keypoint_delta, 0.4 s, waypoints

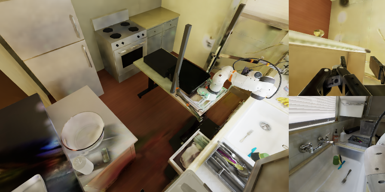R 1309 1187 1309, 33 61 72, 40 -78 48, 46. Camera 1348, 0 78 62, 100 0 0

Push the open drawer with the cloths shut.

R455452350539502473516512484
